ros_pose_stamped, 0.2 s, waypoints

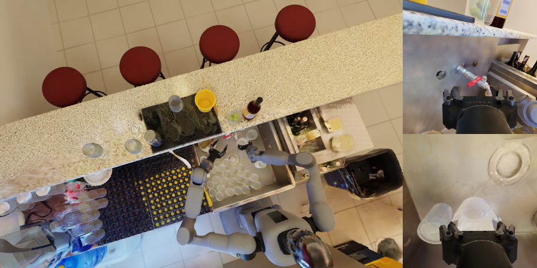R 580 -75 112, 43 0 -90, 1 100 1, 79. L 598 140 492, 57 -74 -36, -72 -66 21, 69. Camera 449 338 1949, 17 -5 -98, -29 -96 0
right_pose: {position: {x: 0.5801, y: -0.0750, z: 0.1117}, orientation: {x: 0.007, y: 0.976, z: 0.004, w: 0.219}}
right_gripper: {position: 0.0786}
left_pose: {position: {x: 0.5976, y: 0.1397, z: 0.4920}, orientation: {x: 0.776, y: -0.274, z: 0.477, w: 0.307}}
left_gripper: {position: 0.0693}

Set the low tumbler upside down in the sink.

right_pose: {position: {x: 0.5798, y: -0.0733, z: 0.0964}, orientation: {x: 0.004, y: 0.976, z: 0.002, w: 0.217}}
right_gripper: {position: 0.0375}
left_pose: {position: {x: 0.6005, y: 0.1370, z: 0.4879}, orientation: {x: 0.778, y: -0.291, z: 0.475, w: 0.290}}
left_gripper: {position: 0.0678}
